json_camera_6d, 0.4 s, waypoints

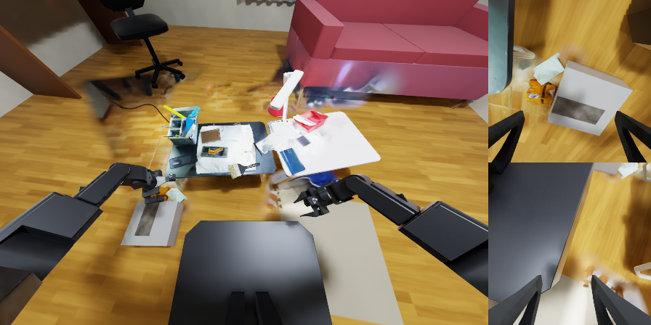R 231 192 569, -62 55 56, -30 -83 48, 53. L -399 135 657, -1 49 87, 33 82 -46, 99. Base. Camera 698, 0 -50 -87
{"right": {"position": [0.231, 0.192, 0.569], "rotation": [-0.728, -0.127, -0.674, -0.300, -0.825, 0.479], "gripper": 0.053}, "left": {"position": [-0.399, 0.135, 0.657], "rotation": [0.946, -0.278, 0.169, 0.325, 0.825, -0.463], "gripper": 0.099}, "base": [0.000, 0.000, 0.000]}

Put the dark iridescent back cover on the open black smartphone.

{"right": {"position": [0.231, 0.193, 0.569], "rotation": [-0.728, -0.133, -0.673, -0.297, -0.823, 0.484], "gripper": 0.053}, "left": {"position": [-0.398, 0.135, 0.657], "rotation": [0.947, -0.276, 0.162, 0.320, 0.826, -0.464], "gripper": 0.099}, "base": [0.020, -0.004, 0.000]}
